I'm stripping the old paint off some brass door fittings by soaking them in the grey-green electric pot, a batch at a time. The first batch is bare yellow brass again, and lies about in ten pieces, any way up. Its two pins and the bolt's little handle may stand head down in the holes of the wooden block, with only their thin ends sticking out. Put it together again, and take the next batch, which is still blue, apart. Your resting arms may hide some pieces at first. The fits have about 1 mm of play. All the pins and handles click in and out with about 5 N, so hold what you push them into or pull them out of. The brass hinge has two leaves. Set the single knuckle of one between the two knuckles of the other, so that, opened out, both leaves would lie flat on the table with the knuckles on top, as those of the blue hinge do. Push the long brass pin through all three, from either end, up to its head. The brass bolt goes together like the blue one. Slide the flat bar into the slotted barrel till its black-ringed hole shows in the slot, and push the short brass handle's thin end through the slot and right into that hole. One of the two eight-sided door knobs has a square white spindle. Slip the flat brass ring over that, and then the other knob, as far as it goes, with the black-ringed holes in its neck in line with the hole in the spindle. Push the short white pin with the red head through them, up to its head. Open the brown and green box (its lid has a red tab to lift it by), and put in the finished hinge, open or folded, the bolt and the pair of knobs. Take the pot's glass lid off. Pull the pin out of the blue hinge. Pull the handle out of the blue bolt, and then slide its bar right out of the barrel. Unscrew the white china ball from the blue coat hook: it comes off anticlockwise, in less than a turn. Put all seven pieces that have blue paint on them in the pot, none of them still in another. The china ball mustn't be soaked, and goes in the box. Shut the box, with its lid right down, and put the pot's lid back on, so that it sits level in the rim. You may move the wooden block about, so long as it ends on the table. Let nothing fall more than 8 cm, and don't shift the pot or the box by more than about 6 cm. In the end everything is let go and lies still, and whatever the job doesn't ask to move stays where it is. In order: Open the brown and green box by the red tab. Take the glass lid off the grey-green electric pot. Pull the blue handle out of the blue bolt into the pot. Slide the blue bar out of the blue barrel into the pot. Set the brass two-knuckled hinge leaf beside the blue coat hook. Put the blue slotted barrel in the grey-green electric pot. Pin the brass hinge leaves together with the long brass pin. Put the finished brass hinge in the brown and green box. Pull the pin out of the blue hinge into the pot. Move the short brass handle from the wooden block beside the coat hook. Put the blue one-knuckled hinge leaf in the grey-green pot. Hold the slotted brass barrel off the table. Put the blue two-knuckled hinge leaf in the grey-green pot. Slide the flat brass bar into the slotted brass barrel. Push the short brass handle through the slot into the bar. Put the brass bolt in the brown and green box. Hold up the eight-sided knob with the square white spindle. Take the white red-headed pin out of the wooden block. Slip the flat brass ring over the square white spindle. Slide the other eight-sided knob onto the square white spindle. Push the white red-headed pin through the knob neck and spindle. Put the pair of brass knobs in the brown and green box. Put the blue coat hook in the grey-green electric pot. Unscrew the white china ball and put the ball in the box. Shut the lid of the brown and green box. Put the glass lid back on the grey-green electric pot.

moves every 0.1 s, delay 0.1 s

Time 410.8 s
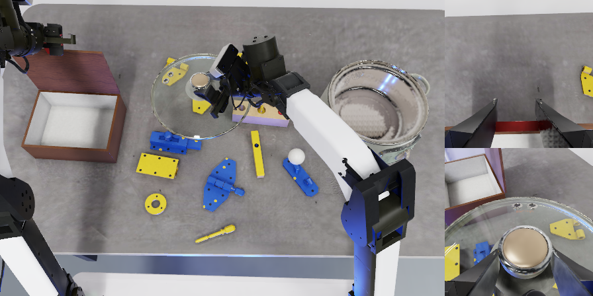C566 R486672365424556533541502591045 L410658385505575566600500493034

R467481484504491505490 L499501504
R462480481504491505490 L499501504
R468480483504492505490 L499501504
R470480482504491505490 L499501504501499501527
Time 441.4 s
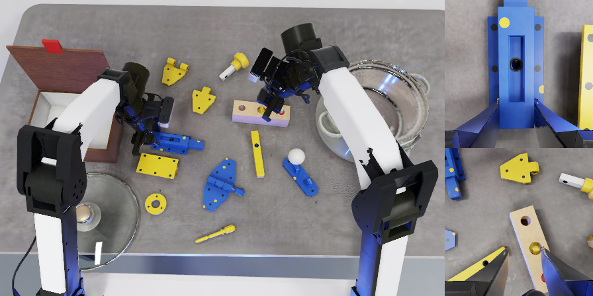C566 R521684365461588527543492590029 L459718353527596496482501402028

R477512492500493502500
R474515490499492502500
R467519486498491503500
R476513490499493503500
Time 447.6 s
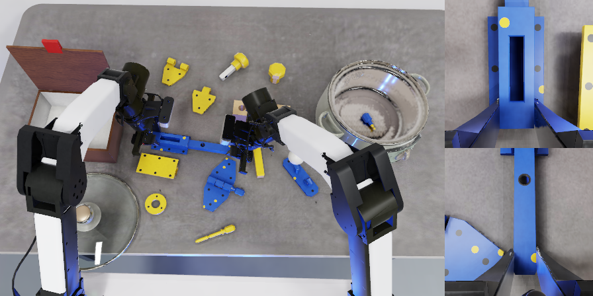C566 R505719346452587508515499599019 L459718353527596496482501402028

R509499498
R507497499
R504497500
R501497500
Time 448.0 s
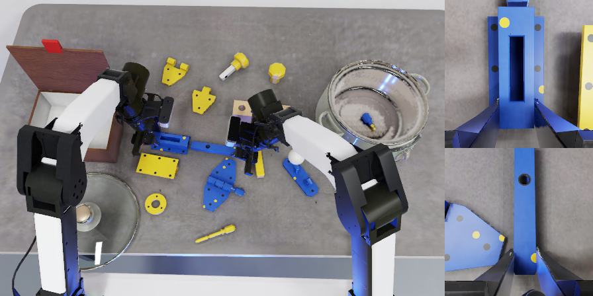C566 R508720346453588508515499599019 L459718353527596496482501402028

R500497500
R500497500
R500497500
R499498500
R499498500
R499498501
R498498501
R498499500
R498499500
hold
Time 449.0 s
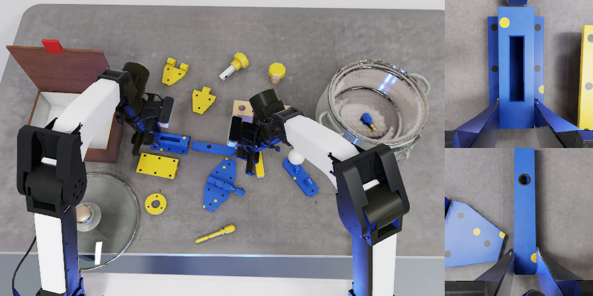C566 R508720346453588508515500599019 L459718353527596496482501402028

hold
hold
R502490503500501500490 L500500500500500500514
R505481506500502499490 L500500500500500500514
R512473514500506499490 L500500500500500500512
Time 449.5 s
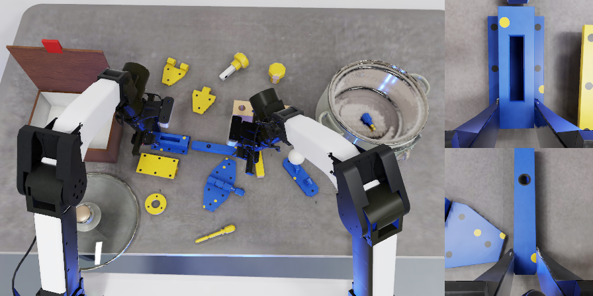C566 R508719346452588508515500599019 L459718353527596496482501402028

R519472518499508498490 L502498500
R520479516498508497490 L502498500
R523481515497509496490 L501493500
R525480515497510496490 L499488501
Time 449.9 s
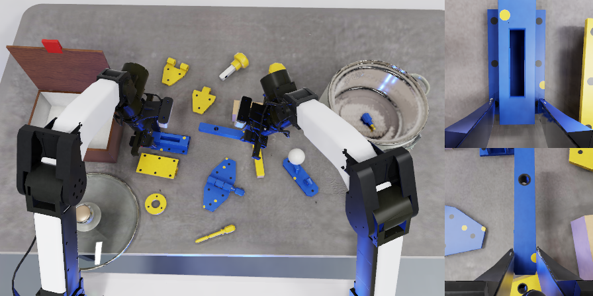C566 R514708352453588511523500597019 L458719354525597496483501401040

R529478518497512496490 L498483501
R521487511498508497490 L499486501
R521488509498508497490 L500485502501499499500
R525484509497509496490 L500483505502497499500
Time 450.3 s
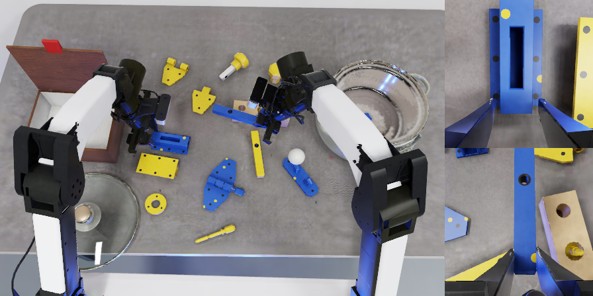C566 R522700358457589514533501594019 L457715354525597496483500401040

R531477514498512496490 L499479506502496499500
R523487509498509497490 L499484505502497499500
R523489505497508497490 L500488507502494499512
R525483504497509497490 L501491511503491499512
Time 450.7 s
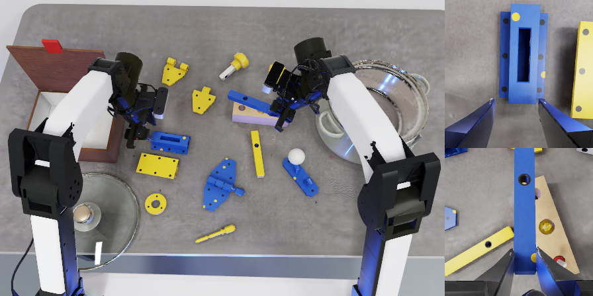C566 R530693362460590518543502590019 L456711355525597498487502401043

R532478508497511496490 L502489515504489498507
R525487505497509496490 L502491511503492499500
R525489502497509496490 L502491514504491499509
R528488499496510497490 L502492516505489498509
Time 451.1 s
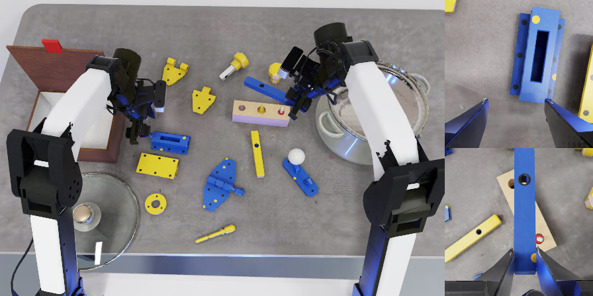C566 R539685364464591520552502585019 L456709358526596503497504400053

R535481502497512497490 L503493520506487498506
R526488502498509497490 L502494514504491498500
R526493500497509496490 L502493514504490498510
R531494498496511496490 L502492517505488497509
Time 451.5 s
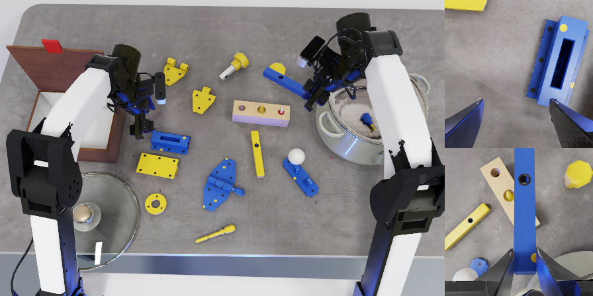C566 R548680365468592522561502579019 L457708363527596509509507401061

R540492499497513496490 L503491521506486497505
R544496498496515496490 L503490521506486497510
R543497497496515496490 L503490521506486496510
R541496496497515496490 L503490521505486496506
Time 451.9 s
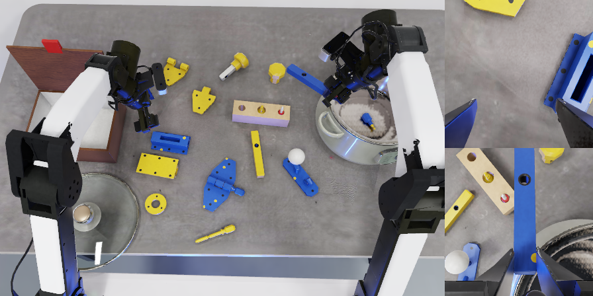C566 R562677364474594522573504568019 L458707369528594519526512404075

R542496495497515496490 L503491521505486495500
R542496494497515496490 L503492521506486495500
R541497493497515496490 L503493521506486495500
R541498491497515496490 L502496522505485494500
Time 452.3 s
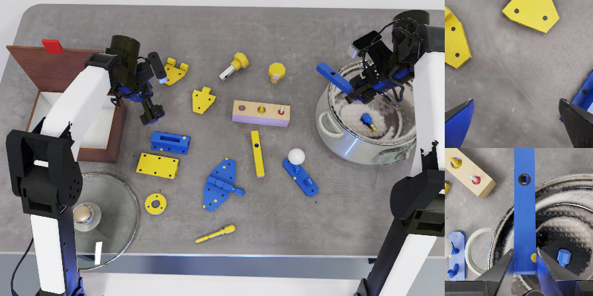C566 R576676362480595523584504554019 L459705375529591528542515410078

R542500489497515497490 L503498522505484493500
R535503490497513497490 L502499520505486494500
R528515492497511497490 L502499522506485493500
R522525494497509497490 L503501524506483491500
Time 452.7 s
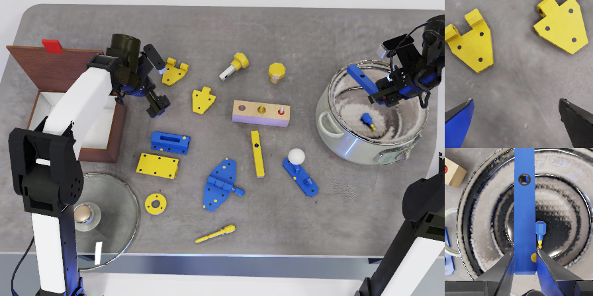C566 R589676359486596524592504540019 L460705381529588538558515420078

R516534497499506498490 L503501525507483490500
R511538500500503497490 L502500524507483490500
R506529503501502498490 L501498520506487492500
R505527503 L502497520506487491500
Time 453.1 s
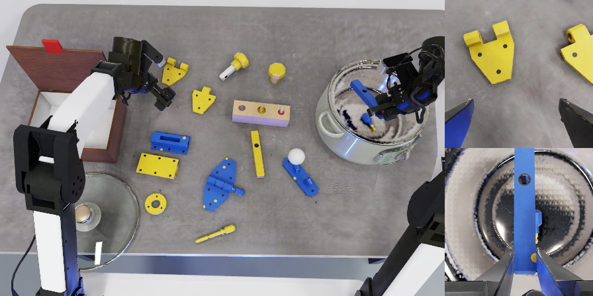C566 R593687357487597522594504535019 L461707387530583547572513432078

R504526502 L502497520506486490500
R504522501 L501497518505488492500
R504515502 L502498518505489492500
R504513501 L503499519505490492500
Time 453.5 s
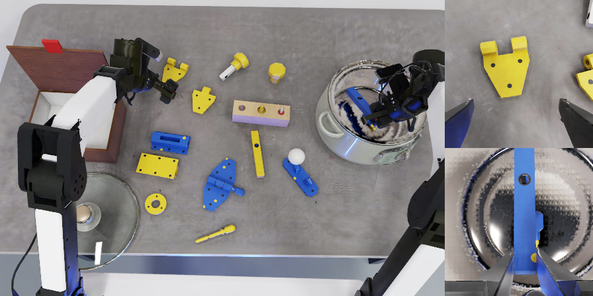C566 R594697357488597523594504534019 L461707393531577556583507445078

R504512499 L503499518505491493500
R503508499 L503500515504494495500
R503504499 L503498513504496497500
R503503499 L504499512503498498500
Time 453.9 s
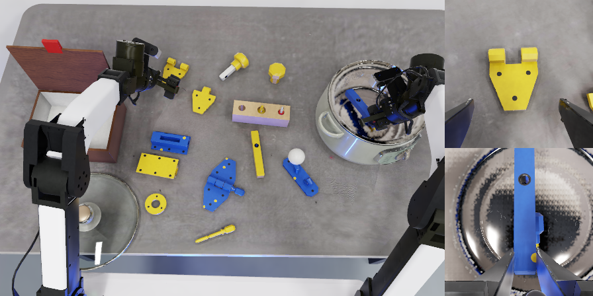C566 R594699358488596524594503534019 L462710398531574560588502453078

R503503499 L504499511503498499500
R503503499 L504499511503498499500
R503503499 L504498511503498498500
R503503499 L503497510503498498500
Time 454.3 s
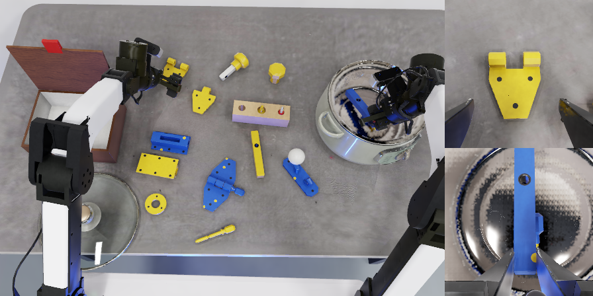C566 R594699358488596524594503534019 L463712400531573561589501454078

R502503499499500499514 L501495507503499499500
R502502499499500499512 L501494506503499500500
R501501500499500499510 L501494505503499500500
L501494505503499500500
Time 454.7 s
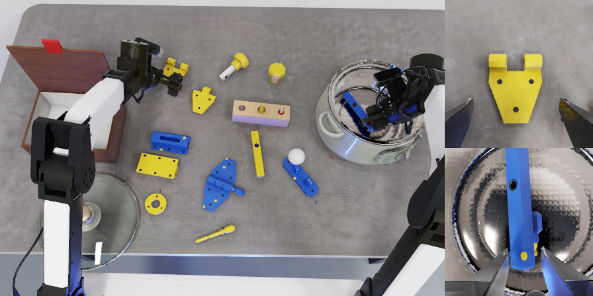C566 R594700358489597523594502533030 L463712401531573561589500455078

L502494505
L501495504
L500497502
L500499501
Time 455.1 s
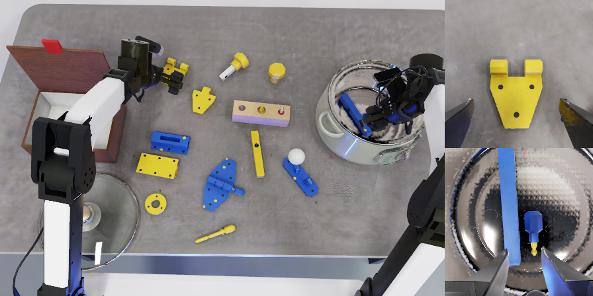C566 R595700358490597523594502533030 L464711402531571563590501455078

hold
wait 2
R500487500 L505510509500501500508
R500475500 L510520518500501500508
R499465499 L509522516500500500505
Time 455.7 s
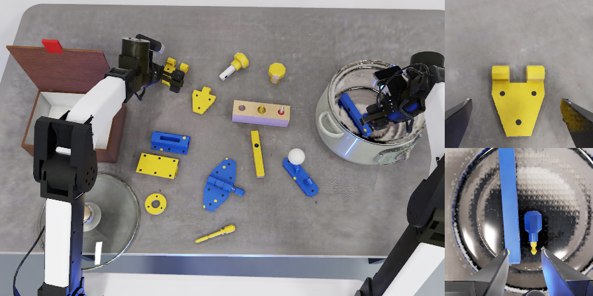C566 R595699358490597522594502533030 L464711404531570564590501456082

R497462497500499500500 L506517509
R497471497 L503506506
R488475500501496501500 L502506507
R479475504502494501500 L504509508
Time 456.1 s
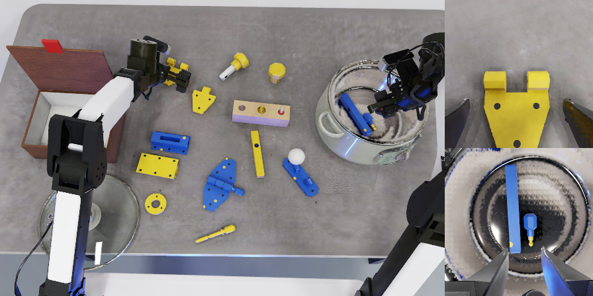C566 R594686359490597524594501534030 L467717408531570564590501456086

R482483504502495501500 L503509505
R477492506502493502500 L501506500
R470496509503491502500
R464494512505489502500
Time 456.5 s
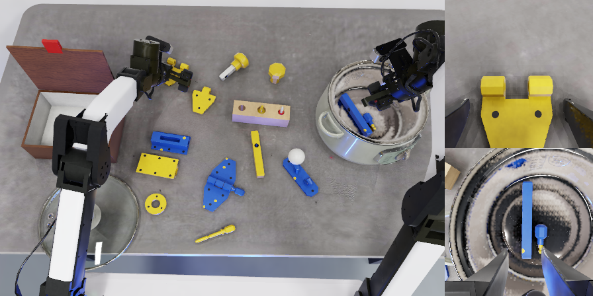C566 R588679360489596525592500540030 L468719410531570564590502456086

R461494512506488502505 L500501500499500500460
R463495511507489502505 L500501500499500500460
R461495511507488502500 L500501499499500500460
R474496507505492502500 L499502499499500500460
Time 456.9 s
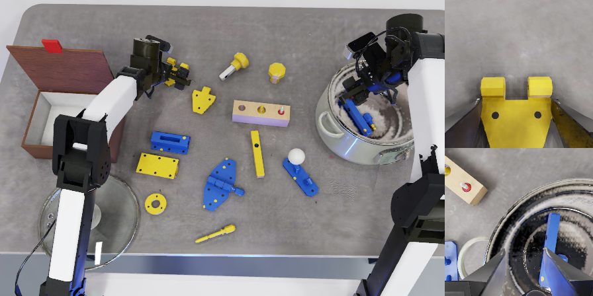C566 R572677365483594530584498554034 L468719410531570564590501456064

R474496505504492502500 L500502499499500500460
R468495505505491502500 L500502499499500500460
R460494506506489502500
R471495505505492502500
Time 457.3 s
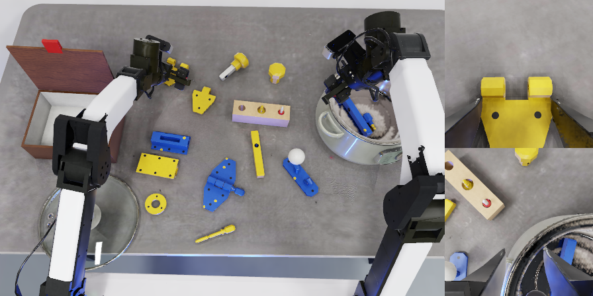C566 R561676367479592532578496563034 L468719410531570564590501456064

R473496503504492502507
R468496502505491502507
R459496502505489503505
R472497502504492503500
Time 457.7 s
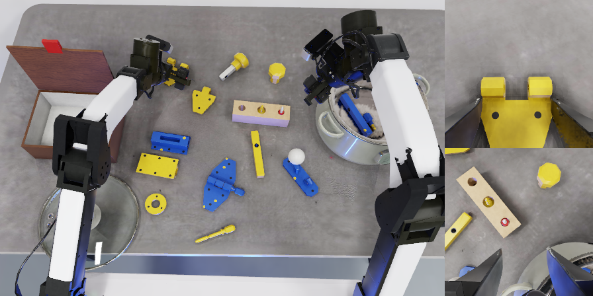C566 R549675368474590534570494571040 L468719410531570564590501456064

R475502501502493503500
R470506500502491502500
R461509499502489502500
R459512496501489503505
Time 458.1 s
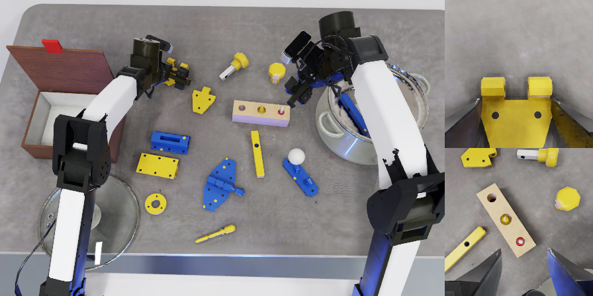C566 R538676368468589534563493578041 L468719410531570564590501456064

R462515496500490502505
R463517495499490502500
R475512497499493502500
R476511496500493502500
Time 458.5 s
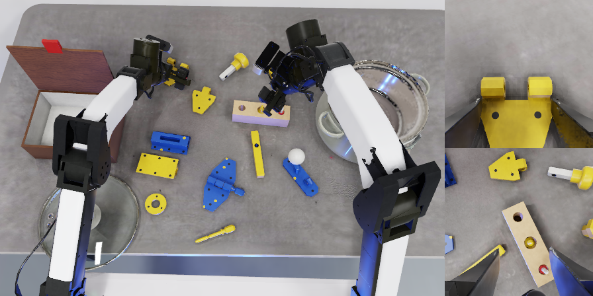C566 R526681367464588530554493584045 L468719410531570564590501456064

R472512494500492502500
R464517491500490502500
R475513493499493502500
R477513493499494501500
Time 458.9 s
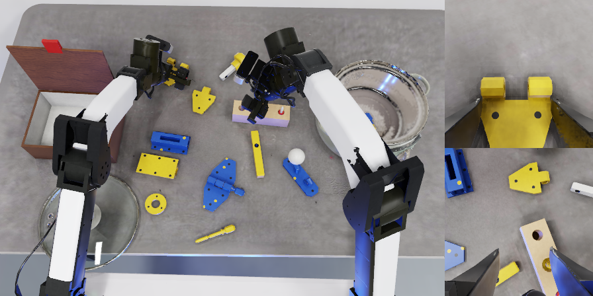C566 R515685365460588526545494589045 L468719410531570564590501456064

R473514491499493501500
R465517488499490502500
R475512491500493502500
R477511491500494502500
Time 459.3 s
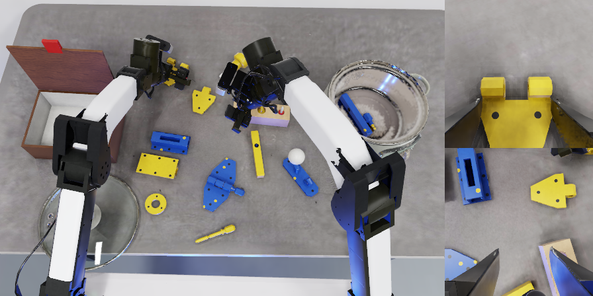C566 R504691361457588520536496593045 L468719410531570564590501456064

R474514489499493501500
R467518484499490501500
R477513488499493502500
R479511490500494502500
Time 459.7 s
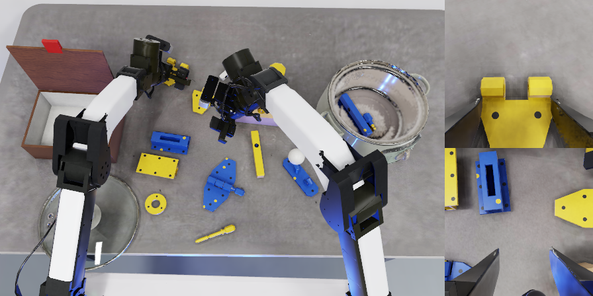C566 R496696357456588516529497596045 L468719410531570564590501456064

R479514490499494502500
R477517488499494501500
R480515488499495501500
R489508494499497501500
